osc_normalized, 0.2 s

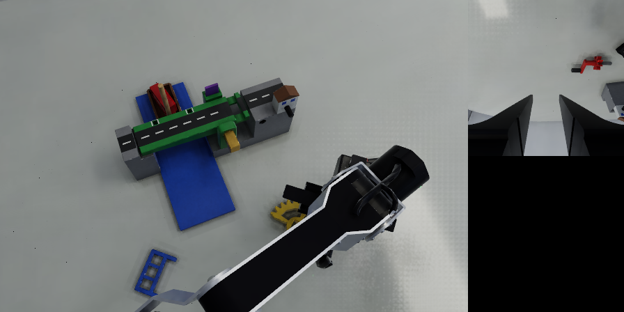R 195 -394 173, 52 -3 -86, 6 100 1, 34. L 255 -199 33, 30 -17 -94, 52 85 1, 36. Camera 109 2 636, 41 -9 -91, -22 -98 0

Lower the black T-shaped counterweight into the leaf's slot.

[0.000, 0.000, 0.000, 0.000, 0.000, 0.000, 0.23, -0.008, -0.013, -0.028, 0.000, 0.000, 0.000, 0.14]
